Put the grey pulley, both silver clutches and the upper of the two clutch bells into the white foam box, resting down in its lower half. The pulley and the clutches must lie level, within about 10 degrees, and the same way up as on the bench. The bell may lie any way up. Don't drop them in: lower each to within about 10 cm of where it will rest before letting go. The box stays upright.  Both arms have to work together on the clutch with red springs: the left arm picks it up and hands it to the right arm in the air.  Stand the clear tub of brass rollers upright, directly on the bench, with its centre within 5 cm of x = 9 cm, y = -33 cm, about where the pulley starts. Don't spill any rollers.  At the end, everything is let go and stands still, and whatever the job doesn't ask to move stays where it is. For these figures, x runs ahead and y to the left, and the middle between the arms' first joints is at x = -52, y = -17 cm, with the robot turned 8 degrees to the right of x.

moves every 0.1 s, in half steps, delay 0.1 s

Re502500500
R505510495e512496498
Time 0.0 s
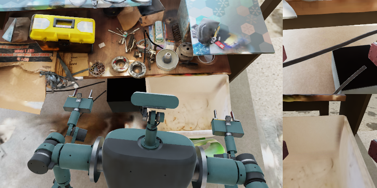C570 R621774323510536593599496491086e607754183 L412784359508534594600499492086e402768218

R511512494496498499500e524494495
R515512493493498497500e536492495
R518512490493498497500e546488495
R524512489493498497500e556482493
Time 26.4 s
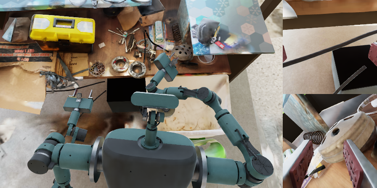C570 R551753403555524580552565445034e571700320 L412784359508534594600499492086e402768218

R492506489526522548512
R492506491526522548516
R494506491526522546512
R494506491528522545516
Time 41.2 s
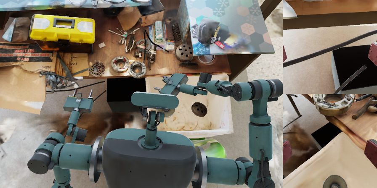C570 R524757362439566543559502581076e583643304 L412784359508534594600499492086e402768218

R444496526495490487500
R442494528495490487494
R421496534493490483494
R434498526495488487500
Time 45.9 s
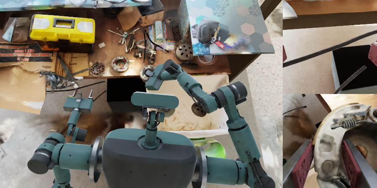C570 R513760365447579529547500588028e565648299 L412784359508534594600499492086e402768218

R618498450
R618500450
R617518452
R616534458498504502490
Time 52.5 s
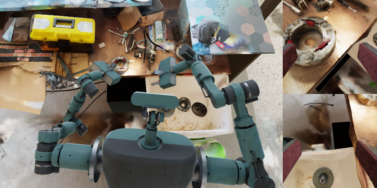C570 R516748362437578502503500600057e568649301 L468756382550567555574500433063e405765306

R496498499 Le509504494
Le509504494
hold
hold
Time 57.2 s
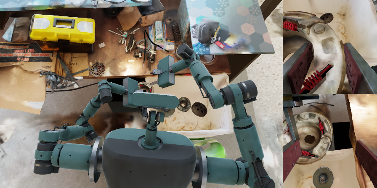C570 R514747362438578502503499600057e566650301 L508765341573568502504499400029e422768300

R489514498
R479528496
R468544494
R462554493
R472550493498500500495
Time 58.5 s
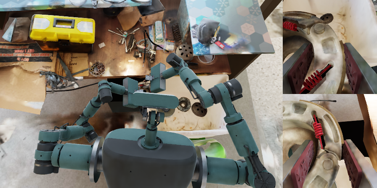C570 R505765361438578502504501600029e562661305 L508765341573568502504499400029e422768300

R500500500502498500472
hold
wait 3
L500500500500500500519
L500498500500500500519
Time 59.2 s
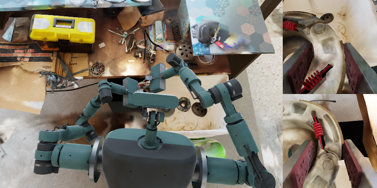C570 R505765361438578502502499600028e562661305 L508765341573568502503500400033e422768300

R500500500498502500474 L500498502500498500514
R498498500498504500474
R500500500500502500474
hold
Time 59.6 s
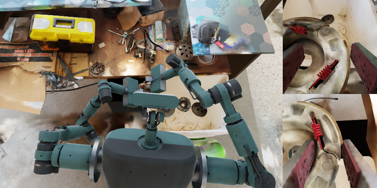C570 R506766359439579501501500600028e562661305 L508764341574568503503501400047e422768300

hold
hold
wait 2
L492482500
L484462499
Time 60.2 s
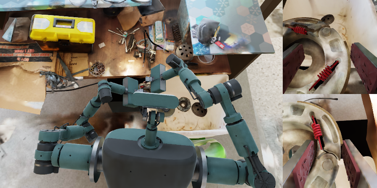C570 R506766360439579501502500600028e562661305 L507763341573568503504500400047e422767301

L469450506500494498500
L458446515500488498500
R521500494 L447460529502474498500e511502492
R540504486 L439478543503460495500e509516472
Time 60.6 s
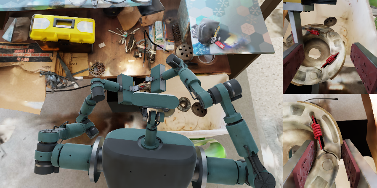C570 R507766359439579501502500600028e563660305 L498752345574567512515501401047e422766303

R569506476 L438486545501456494500
R591506465 L436488546501458496500
R608508460 L429488545504458497500
R614508459 L427488541505458497500
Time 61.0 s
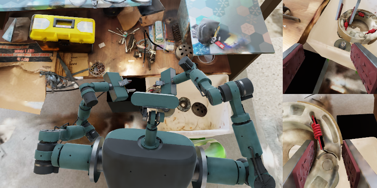C570 R526768351439579501501500600028e571654306 L484748355568563537547501412047e422769299

R614510459 L422492538506460499500
R614512457 L418494537506462501500
R612528459 L415496533509462502506
R606544460 L410498530509464504506
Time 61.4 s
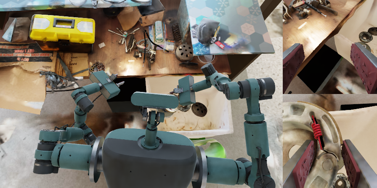C570 R551771343439579501501499600028e585652309 L466746363553560559571506430051e418771295

R587572464498504500490 L409500526509464506505
R571594469 L407500527509464506500
R548612476 L415500525509468504500
R533620483498504500490 L423500524507470505500
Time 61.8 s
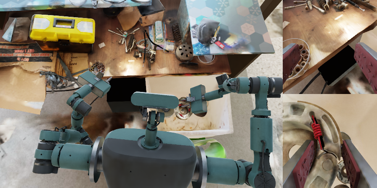C570 R566790336439579502503500600028e598664317 L447746369534557575586513451056e413773291

R526622487 L446502517505478503500
R523624483498502500490 L466500511504486501500
R519624484498504500490 L482500504502494502500
R518624488
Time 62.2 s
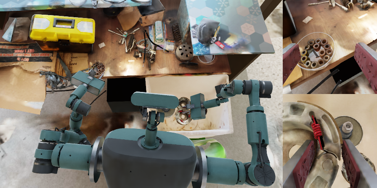C570 R571813334439579503505500600028e604685323 L439746371524555580591516462056e411774289

R513626491
R507624493
R501616494
R498606492
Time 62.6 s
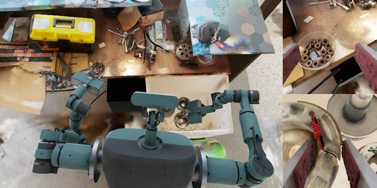C570 R573843333439579503506500600028e606713322 L438746371523555580591516462056e411774289

R498576492 Le510500500
R499550496 Le512500500
R499524496
R499506496
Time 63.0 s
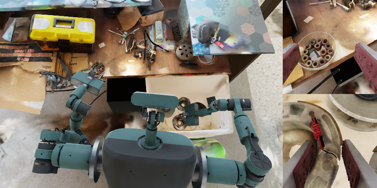C570 R573855333439579503506500600028e606726318 L439746371523555580591516462056e412775288

hold
hold
R500502500
R500506500
R500508498
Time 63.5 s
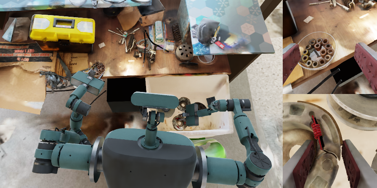C570 R573856333439579503506500600028e606727318 L439746371523555580591516462056e412775288

R500508498
R500506498
R500506498
R500506498
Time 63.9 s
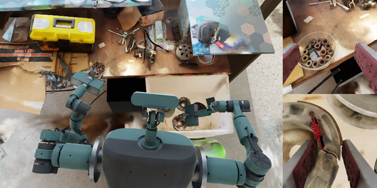C570 R573857333439579503506500600028e606729317 L439746371523555580591516462056e412775288

R500508498
R500508498
R500500500500500500490
R500500500
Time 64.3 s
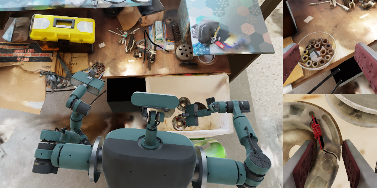C570 R573858333438579503507501600028e606730317 L439746371523555580591516462056e412775288

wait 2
R500500500500498500522
R500500500500500500522
R500502498500500500516
hold
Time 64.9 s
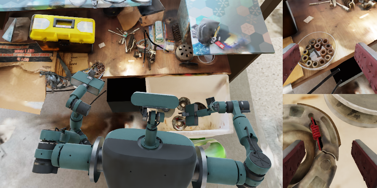C570 R573858334438579504507501600049e606729317 L439746371523555580591516462056e412775288

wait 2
R504478499
R504456499
R505428505
R507408505
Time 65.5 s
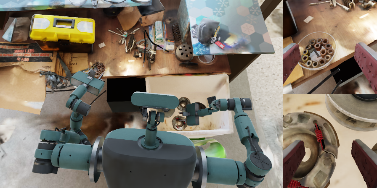C570 R574851333438579503507501600049e606723319 L439746371523555580591516462056e412775288

R510392508502500500506
R514384507502500500506
R515378513500500500510
R515374513500500500508
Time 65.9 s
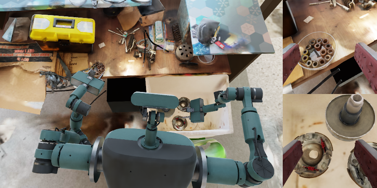C570 R576824335438578504507501600060e607696323 L439746371523555580591516462056e412775288

R517374513502500500510
R515374513500500500508
R517374515502500500510
R517374513502500500508
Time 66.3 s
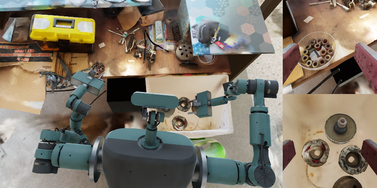C570 R579797337438578504507500600075e605672320 L438746371523555580591516462056e412775288

R515382511500500500508
R513394512502498500506
R510424508502498500505
R507450505
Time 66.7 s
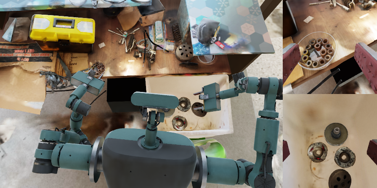C570 R582775340438578505507500600085e603655314 L438746371523555580591516462056e412775288

R504476501
R500494502
hold
hold
